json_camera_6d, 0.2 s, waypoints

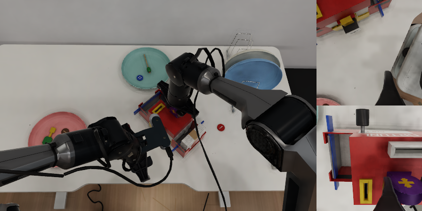R 53 12 776, -3 45 89, 71 64 -30, 38. L -41 132 665, 20 33 92, 39 83 -39, 38. Camera 854, 2 -44 -90
{"right": {"position": [0.053, 0.012, 0.776], "rotation": [0.706, -0.624, 0.335, 0.708, 0.639, -0.300], "gripper": 0.038}, "left": {"position": [-0.041, 0.132, 0.665], "rotation": [0.899, -0.437, -0.034, 0.391, 0.835, -0.388], "gripper": 0.038}}

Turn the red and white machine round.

{"right": {"position": [0.058, 0.016, 0.773], "rotation": [0.507, -0.767, 0.393, 0.862, 0.460, -0.214], "gripper": 0.000}, "left": {"position": [-0.041, 0.132, 0.665], "rotation": [0.898, -0.438, -0.032, 0.393, 0.834, -0.387], "gripper": 0.037}}
